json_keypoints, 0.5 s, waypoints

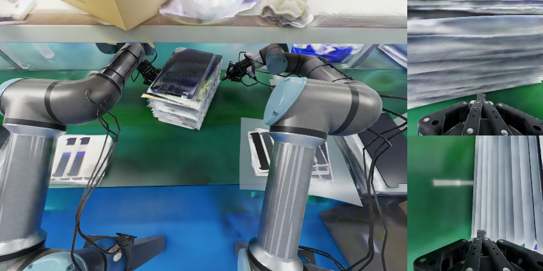R 846 -83 49, 0 79 -61, 13 61 78, 0. L 772 249 33, -37 -64 -67, -87 49 1, 0. Camera 130 -8 654, 49 2 -87, 6 -100 1
{"right": {"points": [846.0, -177.9, 122.9, 844.9, -89.3, 41.3, 847.6, -77.1, 57.0]}, "left": {"points": [816.3, 325.8, 113.1, 763.3, 253.6, 32.6, 780.8, 243.8, 32.5]}}

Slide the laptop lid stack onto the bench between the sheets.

{"right": {"points": [868.7, -183.2, 121.2, 863.9, -92.3, 42.4, 868.3, -80.7, 58.1]}, "left": {"points": [816.1, 325.8, 114.3, 763.5, 253.6, 33.5, 780.9, 243.7, 33.4]}}
